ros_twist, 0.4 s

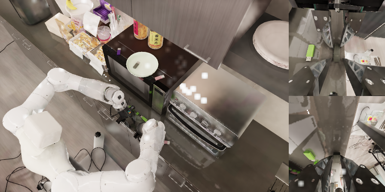R 444 -122 18, -1 53 -85, -100 -2 0, 18. L 441 -80 19, 2 -49 -87, -100 -3 0, 32. Camera 123 -486 1242, 37 35 -86, 69 -72 0

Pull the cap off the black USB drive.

right_twist: {linear: {x: -0.001, y: 0.000, z: -0.001}, angular: {x: 0.00, y: 0.00, z: 0.01}}
right_gripper: {position: 0.000}
left_twist: {linear: {x: -0.001, y: -0.005, z: -0.010}, angular: {x: -0.01, y: -0.01, z: 0.00}}
left_gripper: {position: 0.000}
